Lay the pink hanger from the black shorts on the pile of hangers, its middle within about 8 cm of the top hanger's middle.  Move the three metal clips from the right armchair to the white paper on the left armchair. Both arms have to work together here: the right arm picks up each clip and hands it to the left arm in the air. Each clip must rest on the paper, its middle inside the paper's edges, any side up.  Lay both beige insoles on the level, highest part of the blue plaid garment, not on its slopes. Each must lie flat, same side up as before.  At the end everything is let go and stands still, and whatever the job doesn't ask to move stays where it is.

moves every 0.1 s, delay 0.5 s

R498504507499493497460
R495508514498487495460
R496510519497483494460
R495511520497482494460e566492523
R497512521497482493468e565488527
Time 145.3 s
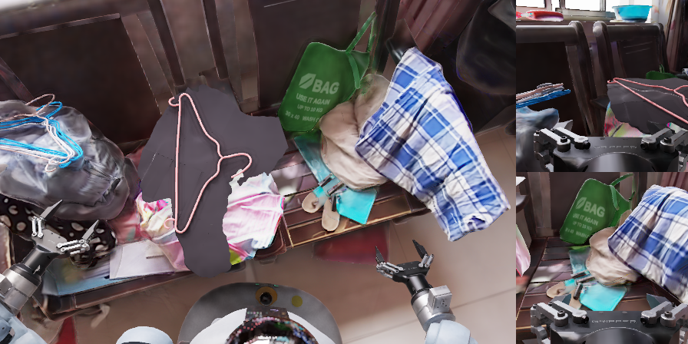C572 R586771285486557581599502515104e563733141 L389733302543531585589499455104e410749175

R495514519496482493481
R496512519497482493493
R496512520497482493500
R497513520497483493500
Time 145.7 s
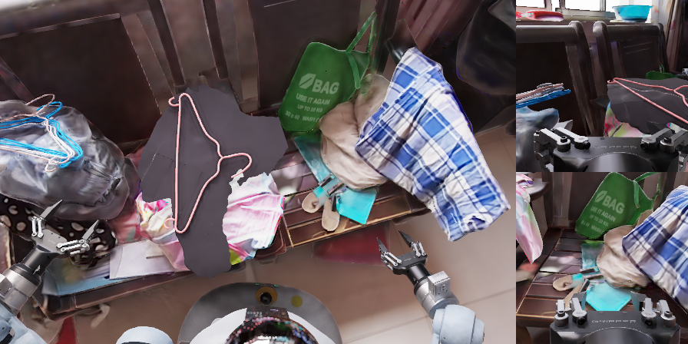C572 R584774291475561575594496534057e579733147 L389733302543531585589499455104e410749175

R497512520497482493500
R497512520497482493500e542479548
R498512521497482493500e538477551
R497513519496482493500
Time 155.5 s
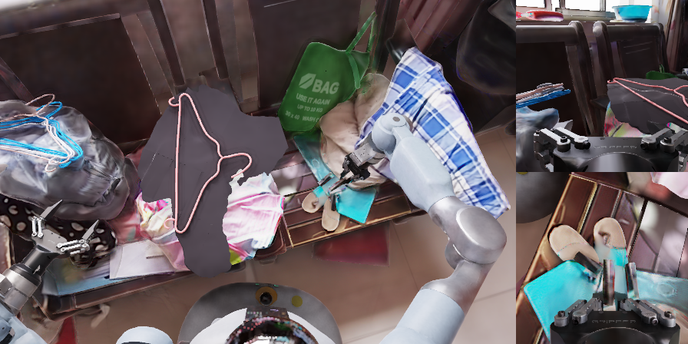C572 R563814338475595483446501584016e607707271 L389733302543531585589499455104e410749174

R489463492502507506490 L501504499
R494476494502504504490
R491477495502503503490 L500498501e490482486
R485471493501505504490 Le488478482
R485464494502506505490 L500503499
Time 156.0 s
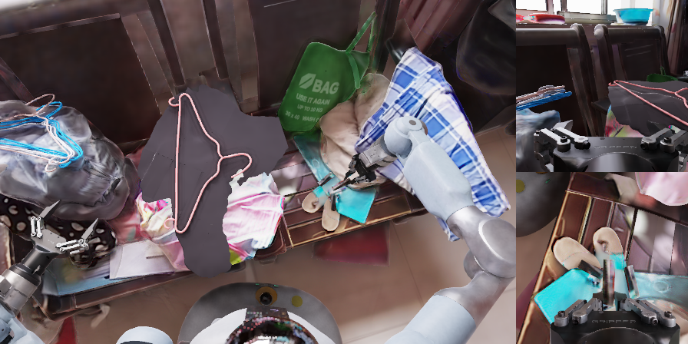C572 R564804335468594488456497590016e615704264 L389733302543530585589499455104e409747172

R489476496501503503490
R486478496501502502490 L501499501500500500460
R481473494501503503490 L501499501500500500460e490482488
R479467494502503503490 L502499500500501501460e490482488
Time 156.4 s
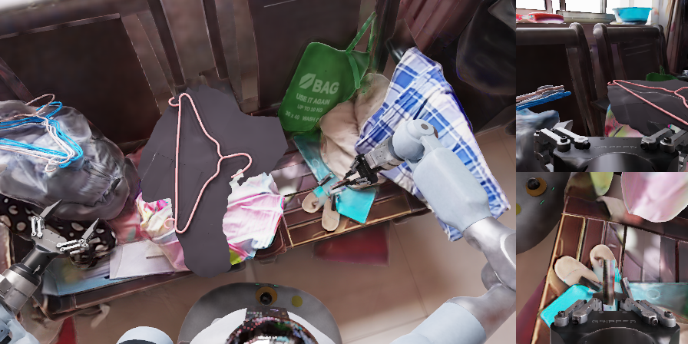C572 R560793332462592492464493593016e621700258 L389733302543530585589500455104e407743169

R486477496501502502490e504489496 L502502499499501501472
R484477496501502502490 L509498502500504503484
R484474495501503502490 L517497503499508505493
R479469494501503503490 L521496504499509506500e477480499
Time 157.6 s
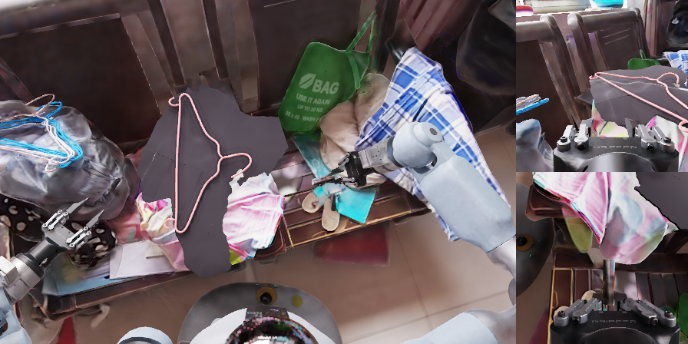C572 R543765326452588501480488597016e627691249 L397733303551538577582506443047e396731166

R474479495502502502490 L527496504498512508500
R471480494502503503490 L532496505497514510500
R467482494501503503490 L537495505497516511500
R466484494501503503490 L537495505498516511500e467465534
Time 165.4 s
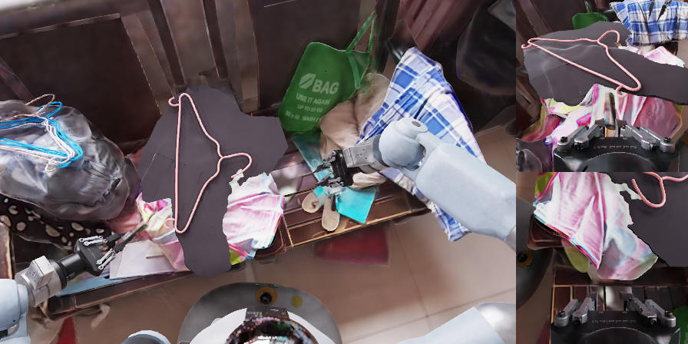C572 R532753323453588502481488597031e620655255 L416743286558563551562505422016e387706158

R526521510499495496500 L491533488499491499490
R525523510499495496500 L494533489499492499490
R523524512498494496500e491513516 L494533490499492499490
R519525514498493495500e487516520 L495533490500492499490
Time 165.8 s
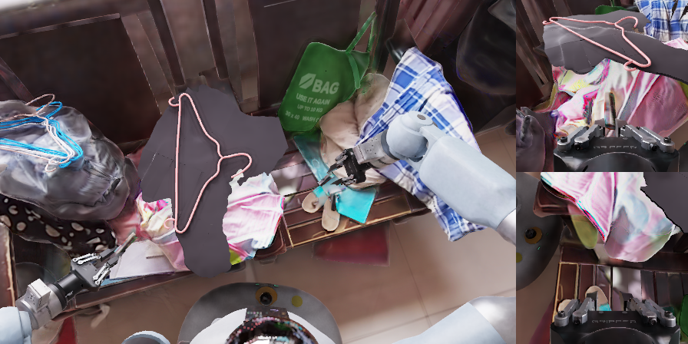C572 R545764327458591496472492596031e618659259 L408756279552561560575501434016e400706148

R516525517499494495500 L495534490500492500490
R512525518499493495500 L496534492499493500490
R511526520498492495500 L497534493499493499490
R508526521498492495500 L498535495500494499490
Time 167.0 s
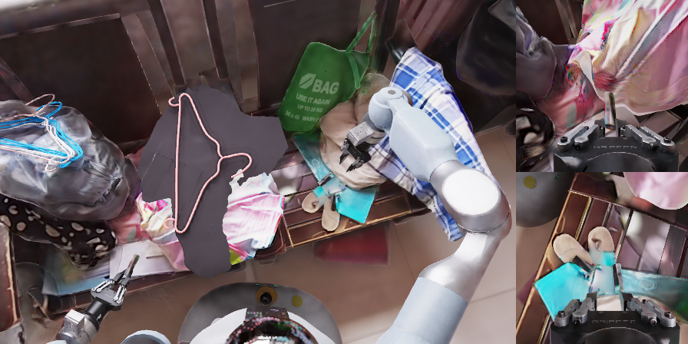C572 R561796344481596481447506585031e597678284 L401795269532563571591500458016e418713142

R500511504 L502517503
R499509504 L500516505
R497510501 L501516505
R497507502 L500513504e490503506
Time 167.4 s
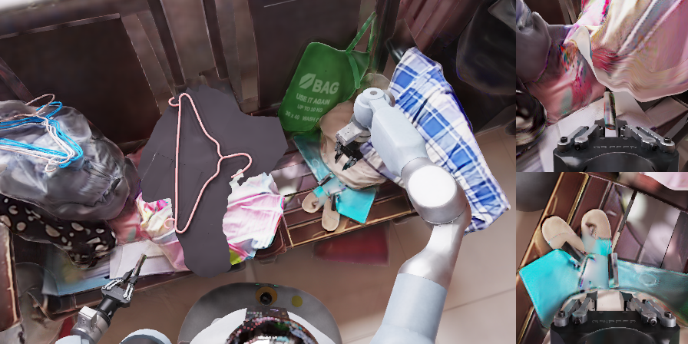C572 R561811349489597478442511580031e585691290 L403811270532563571592499460015e415720146

R499503503e497508499 L500509503e489500505
R500499503e499505499 L500508502
R498497503 L500507502
R500496503 L500505503
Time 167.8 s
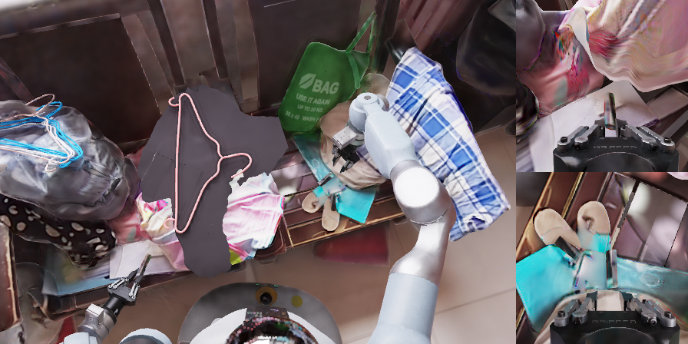C572 R560818349490597478441512580031e581697291 L404819271532563571591499460015e414724149

R499496503 L499505503
R499496503 L499505503
R499496503 L499505503
R499497503 L499504503e492499503
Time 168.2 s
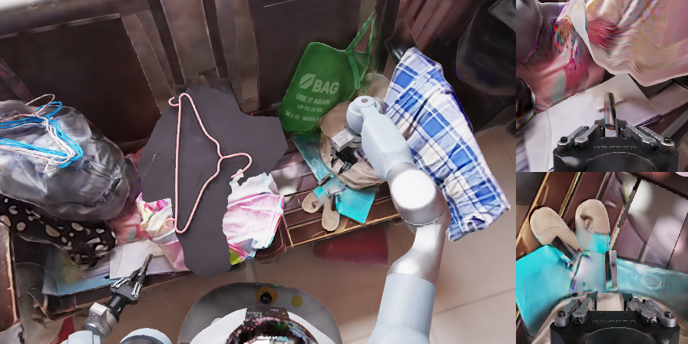C572 R560820349490597478441512580031e580700291 L404823272532563571592499460015e412725151

R499498502 L499502502e492497502
hold
hold
hold
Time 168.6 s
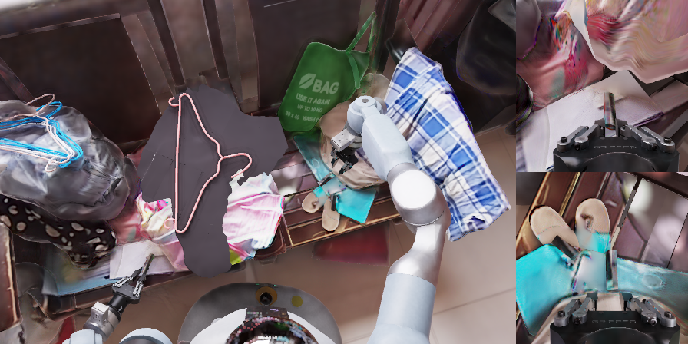C572 R560820349490597478441512580031e580700291 L404825272532563571592499460015e412726151

hold
hold
hold
hold
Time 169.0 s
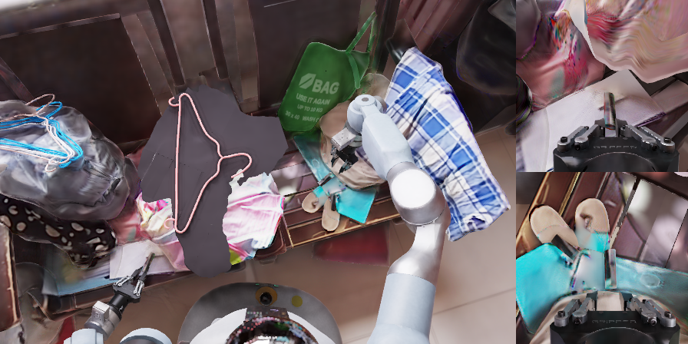C572 R560820350490597478441512580031e580700291 L405826273532563571591499460015e410726152

hold
R498501499 L499500500500500501514
R497503498 L500500500500500501513
R497504498 L500500500500500500511
R498504498499499500500
R497505497
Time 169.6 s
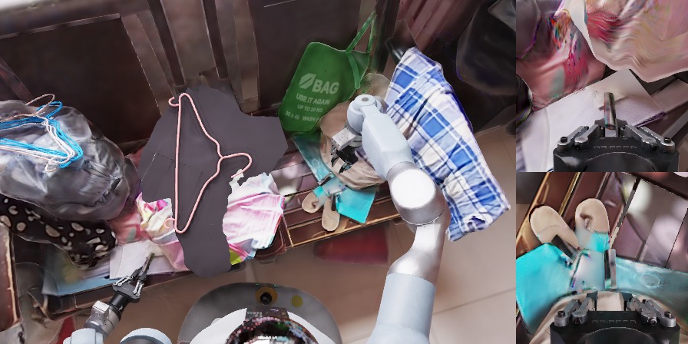C572 R560820350490597478441512580031e580700291 L404826273532563571591499459015e410726152

R498504497
R498504498
R498504498
R499505498
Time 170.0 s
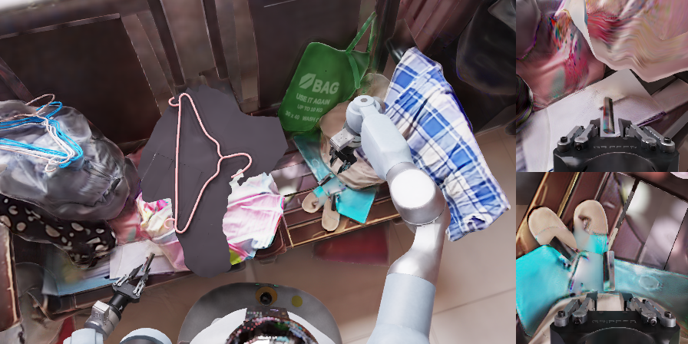C572 R559820349489597478440511579031e580700291 L404826273532563571591500459027e410726152

R499505498
R499505497
R499504498e500508498
R499505497e500509498
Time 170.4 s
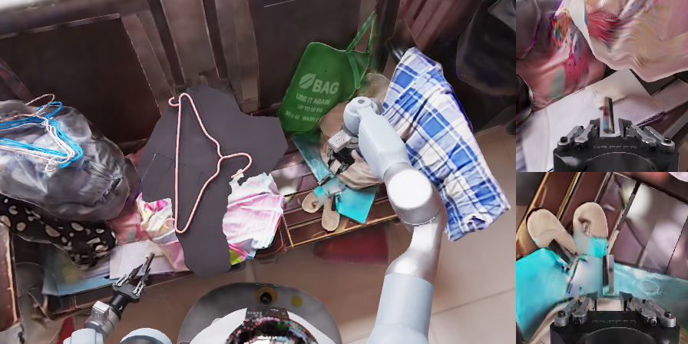C572 R557822349489597478440512579031e579701291 L404826273532563571591499459027e410726152

R497505497
R499505498
R500504499
R500505499
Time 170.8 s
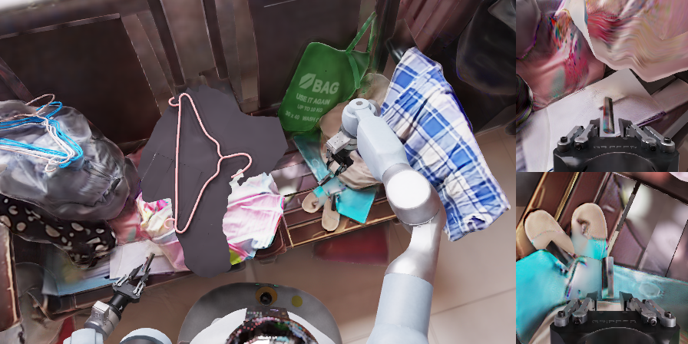C572 R556823348490597478439512579031e578702291 L404826273532563571591499459027e410726152

R501506500
R501504500 Le496497500
R501503500 Le496497500
R500500500 L500500500
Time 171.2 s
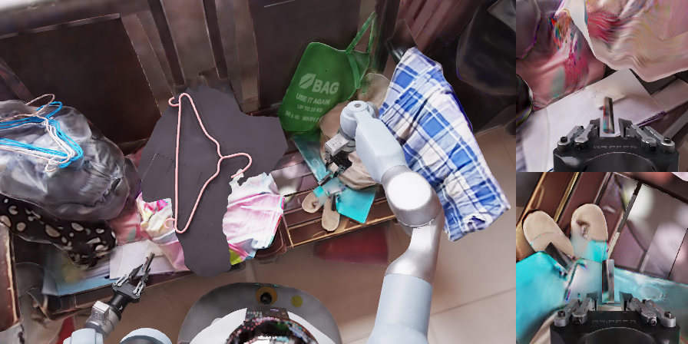C572 R556824347490597477439512579031e579703290 L404826273532563571591499459027e410726152

hold
hold
R502500501
R502500501
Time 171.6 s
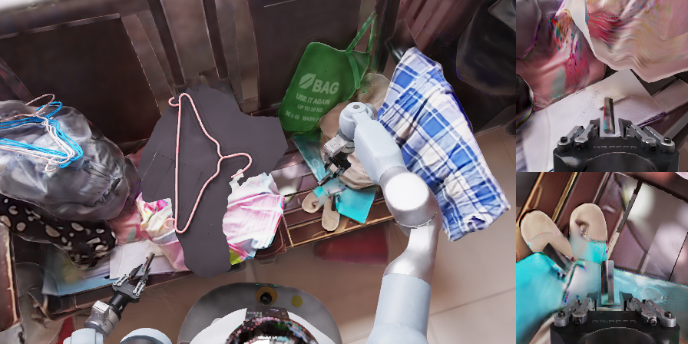C572 R555826347489597477440512579031e578705290 L404826273532563571591500460027e409726152

R503501501
R504502501499500500500
R503503500
R501504500
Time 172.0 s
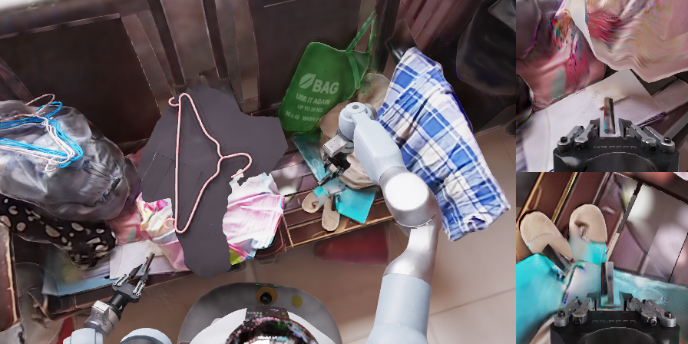C572 R555826347489597477439512579031e578704290 L404826273532563571591500459027e409725152

R500504499
R500500500
R500500500
hold
hold
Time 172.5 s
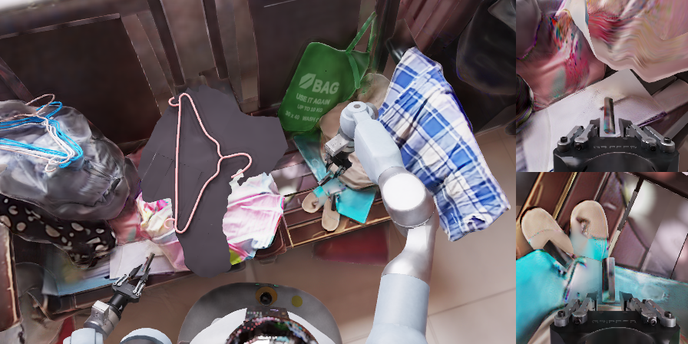C572 R556827347490597477439513579031e577706290 L404826273532563571591500459027e409725152

hold
hold
L500498500
R500499499 L499495499
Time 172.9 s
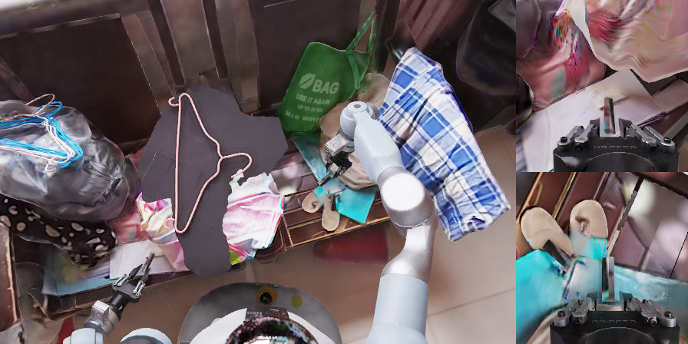C572 R556827347490597477440512579031e576706290 L404826273532563571591500459027e409725152

R500499499500500500494 L498488498
R499500499500500500494 L497483498
R500501500 L496476498
R500503500 L495472497
R500503500500500500483 L495467496
R500502500500500500483 L495464495
R500500499500500500488 L495463495
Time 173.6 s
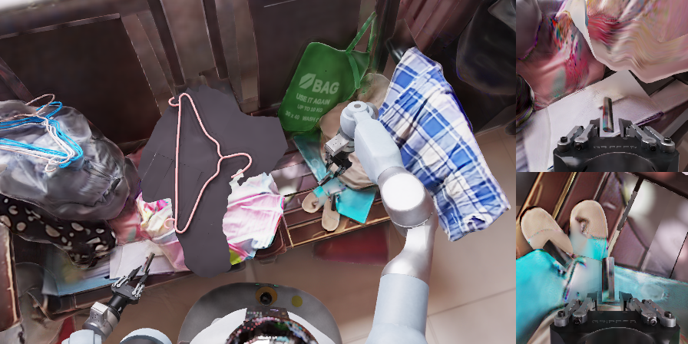C572 R556827347490597477440512579028e576706290 L404823272532563570591499459028e408723151

R500498499500500500492 L495464494
R500498499500500500492 L497478496
R500492500500500500492 L497481496
R500485500 L496477496
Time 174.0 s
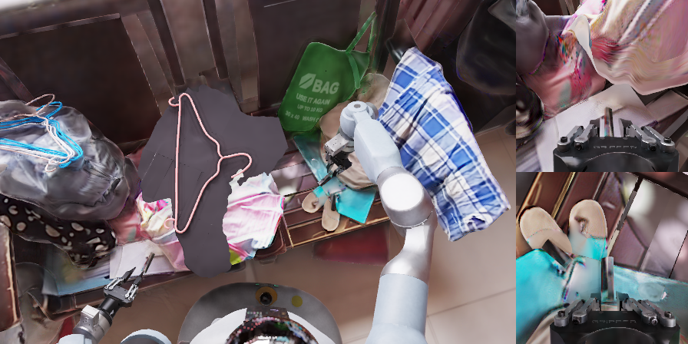C572 R556827348490597477440512579019e576706290 L402813270532563570591499459028e408716147

R500482501e514490497 L496484497
R499484501e512493497 L498494499
R497487500
R498489501
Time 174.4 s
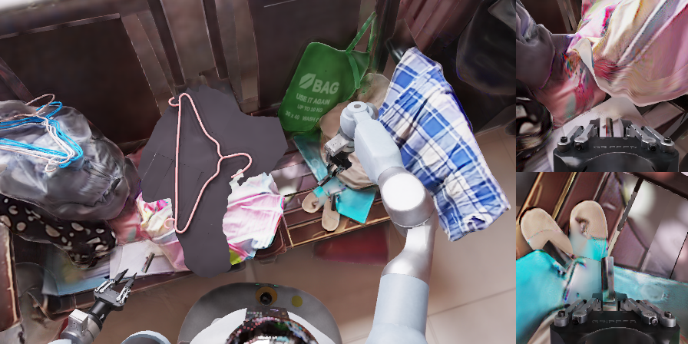C572 R556827347489597477440512579017e577706290 L400802268532563570591500459028e409708144

R500490501
R499492501
R499493501 Le496495500
R499494501 Le495495501
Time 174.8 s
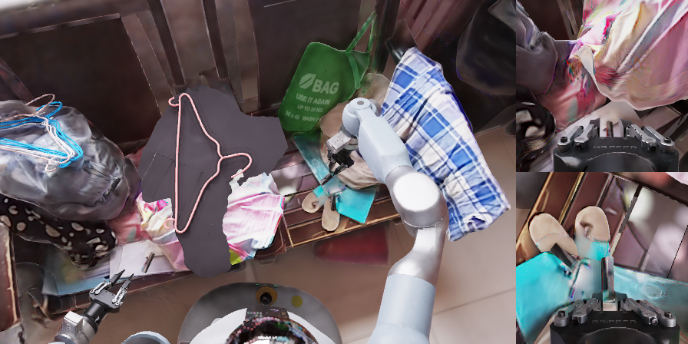C572 R557821347490597477440513579017e581703290 L400797267532563570591500459028e409705143

R500493501
R500493501 L502500502
R499495501 L501500501
R499498500
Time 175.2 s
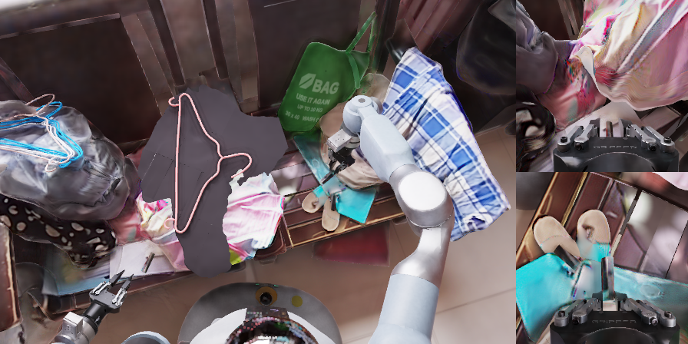C572 R556818347490597477440513579017e583700289 L399797267532563571591499460028e410705143

hold
hold
hold
hold
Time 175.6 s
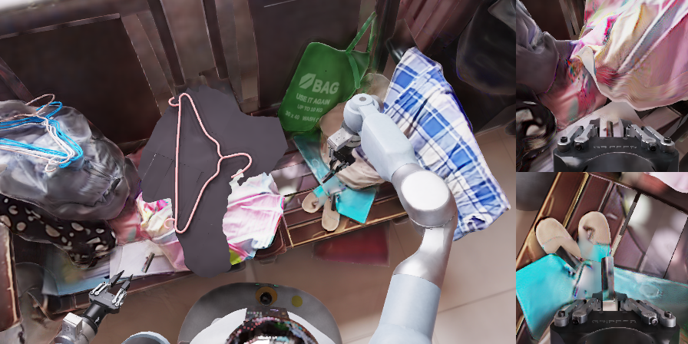C572 R556816347490597477440513579017e584699289 L399797267532563571591499460028e409704142

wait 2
R501489492501503502490 L501491502500502500519
R503478484502507504490 L502483504500504500519
R503463475503509507490 L502465508501507500513
R495455469503510509490 L502453510501510500500
R488450469503510509490 L502445512501512501500
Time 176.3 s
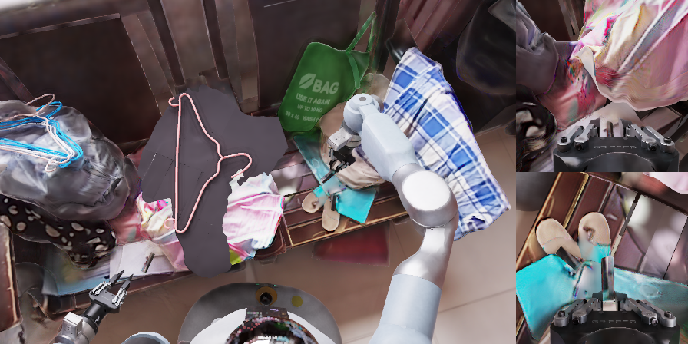C572 R556815347490597477440513579017e586697288 L400797267532563571591500459028e408703143

R483449471503510509490 L503443512501512501500
R477447476503508508490e535486462 L506443514502513502500e484488508
R475448480503508507490e527491466 L508444516502514502500e482493511
R469448484503507507490 L514446520501515504500
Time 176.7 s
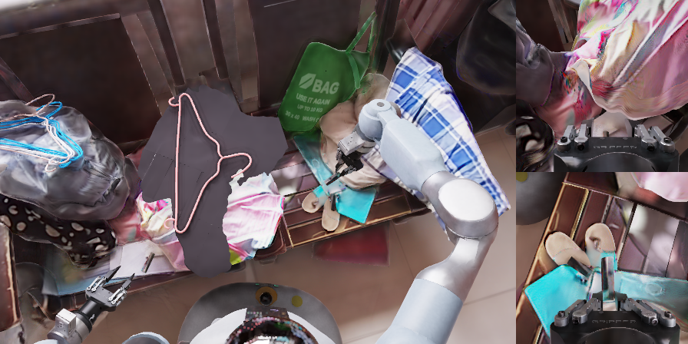C572 R559807342483597481448507585017e598691283 L401790268536562569589498455046e406700143

R469449487502506506490 L518450522501516506500
R468450489502505505490 L524457522502517507500
R468451489503506505490 L524465522501516507500
R470460490502505504490e507500489 L522476518501513506500
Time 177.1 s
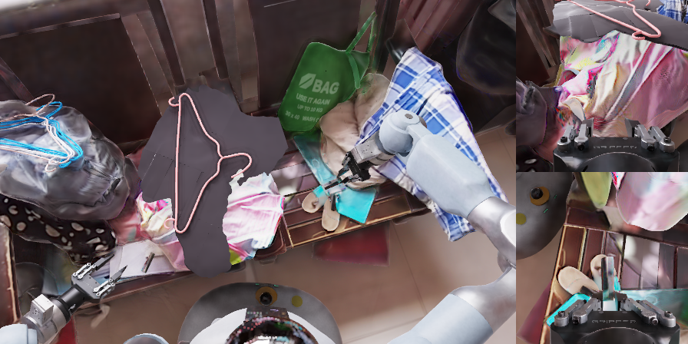C572 R553784331468594490464498593017e618680265 L404764274550561561578499438046e397692147

R473469492502504503490e504503494 L518483514501510505500
R474475492502504504490 L516487511500508505500
R473478492501504504490 L520486515501510506500
R471479493501504503490 L525486517501512507500e474502537
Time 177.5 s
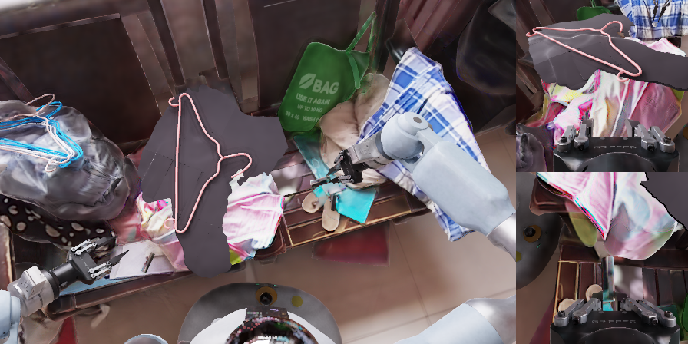C572 R541763326459591497476492597017e623676257 L412746283558565550562504422046e386689156

R469482494502503503490 L527487518501513507500
R468484494502503503490 L528487520502513507500
R466488493501504503490 L527489520501513508500
R465490493501503503490 L527489519501512508500
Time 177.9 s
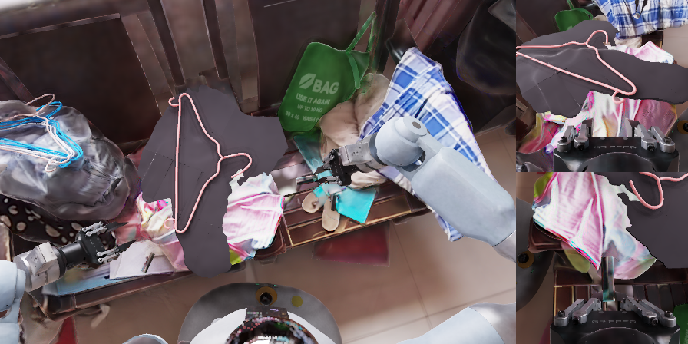C572 R530750323454589502484489598017e625675254 L420739289559569541550509414046e375688167

R465494493501503502490 L527489520502512508500
R464496494501503502490 L527489520502512508500
R463497493501503503490 L527489520501512508500
R464498494501503503490e486483515 L527489521501512507500
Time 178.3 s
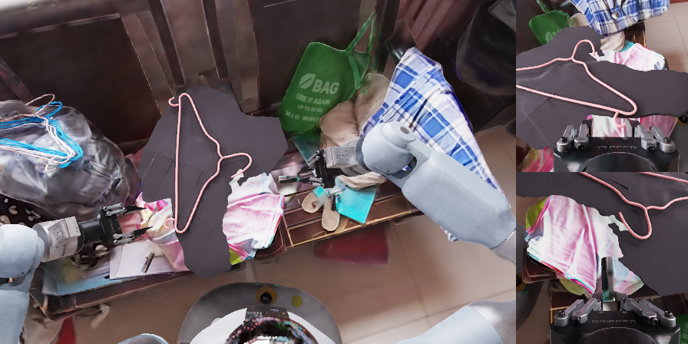C572 R518743321451587508491486599017e624675256 L431734296559575531532513406046e365688185

R465499494501502502490 L528493520502511506500
R467500495502502501490 L528497519502509506500
R468500495501503502490e481475516 L528503516501507505500
R473500495501503501490e482478514 L525505513500505503500
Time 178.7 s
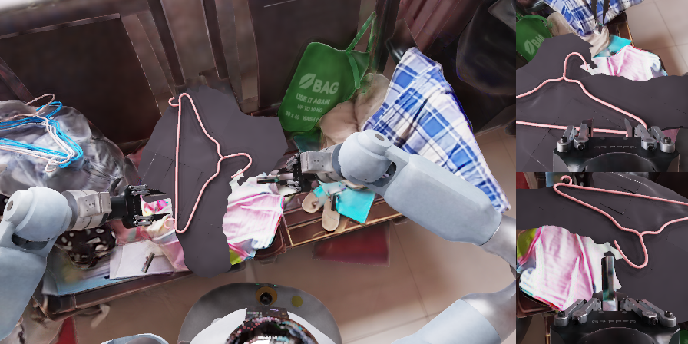C572 R504740319448584512498485599017e620675262 L443731304554581521513517402046e358685208

R481500497 L517506509500503502500
R484501496501501501490 L512508506
R485500498 L511509504
R486501496500501501490e487483506 L510509502
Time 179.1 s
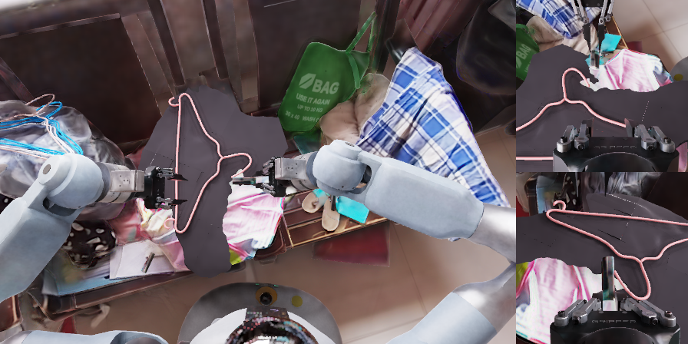C572 R491739318445582516503483599017e614669268 L453730311550585515499519402046e358682230

R489501498e487478505 L508507501
R493501500 L506505501
R494501500 L505504501500501501500
R495500501500501500490e491483501 L504503501
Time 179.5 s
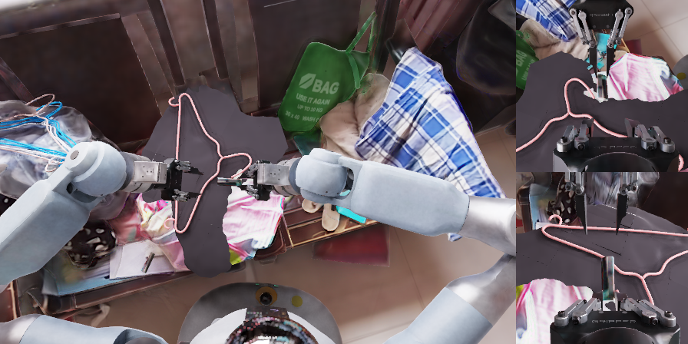C572 R481738317444581519507482598017e608664273 L462732315548587514493519402046e360681242

R495500501e490478499 L503503501
R496500502501501500490 L503504501
R496500501 L503504501
R495501500e490481499 L503503501e501494503
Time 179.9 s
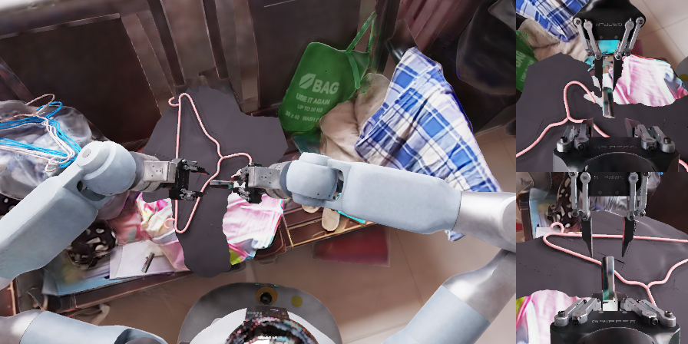C572 R477738315444580519508482598017e604658275 L465734316548587514493519402046e361681245

R496501499e490481499 L502502500e501493501
R501500503
R501501502
hold
